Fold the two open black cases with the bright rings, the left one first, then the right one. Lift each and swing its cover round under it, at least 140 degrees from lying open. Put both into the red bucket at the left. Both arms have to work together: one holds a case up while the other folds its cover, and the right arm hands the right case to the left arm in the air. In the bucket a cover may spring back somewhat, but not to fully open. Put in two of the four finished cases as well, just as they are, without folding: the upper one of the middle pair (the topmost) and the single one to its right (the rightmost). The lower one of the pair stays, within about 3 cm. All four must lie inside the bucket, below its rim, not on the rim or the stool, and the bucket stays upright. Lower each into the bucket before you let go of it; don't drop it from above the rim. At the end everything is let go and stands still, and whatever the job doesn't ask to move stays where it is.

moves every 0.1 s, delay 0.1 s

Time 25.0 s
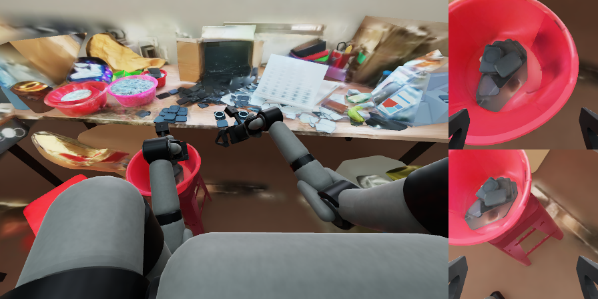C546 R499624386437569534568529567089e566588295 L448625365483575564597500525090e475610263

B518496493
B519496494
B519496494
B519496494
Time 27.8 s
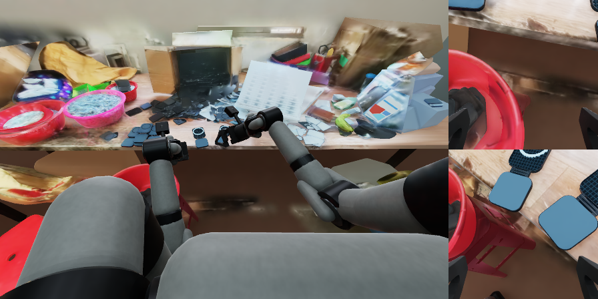C546 R499623382437569534568529567089e565587292 L447624361483575564597500525090e474609260

B519496494
B519496494
B519496493
B519496493
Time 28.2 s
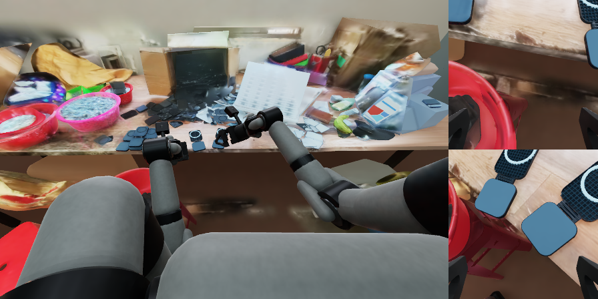C546 R499624386437569535569529566089e564588294 L447625365484575564597500524090e473610263

B519496494
B519496494
B519496494
B519496494
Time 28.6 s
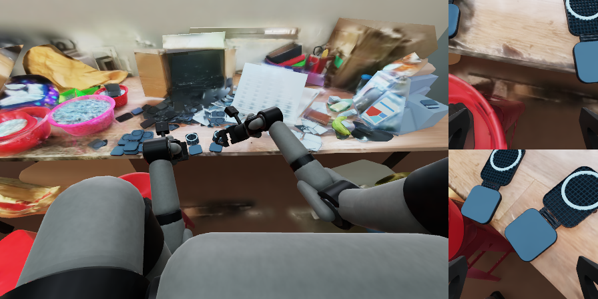C545 R498621386437569535568529567089e564585295 L446622365483575564597500525090e473607264

B519496494
B519496493
B519496493
B519496494
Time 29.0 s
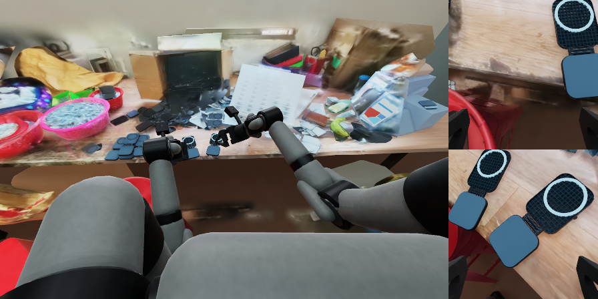C546 R500624387437569535568529567089e566588296 L448625366483575564597500525090e475610264

B518496494
B518496494
B518496494
B519496494
